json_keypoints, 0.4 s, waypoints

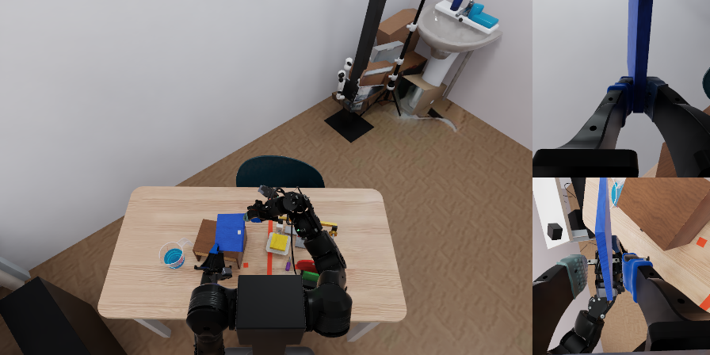R 317 65 323, -4 77 -63, 26 -60 -75, 31. L 260 182 215, 88 -17 44, 27 -59 -76, 8. Camera -180 -2 1279, 57 1 -82, 1 -100 -1
{"right": {"points": [322.0, -27.8, 398.8, 310.4, 80.4, 342.1, 323.8, 49.7, 303.6]}, "left": {"points": [154.2, 202.6, 162.5, 263.7, 173.6, 204.6, 256.2, 190.2, 226.0]}}

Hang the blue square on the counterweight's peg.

{"right": {"points": [320.1, 1.1, 379.8, 308.1, 108.9, 322.3, 322.5, 77.5, 283.7]}, "left": {"points": [154.3, 202.6, 162.5, 262.6, 175.9, 207.7, 257.3, 187.7, 222.9]}}
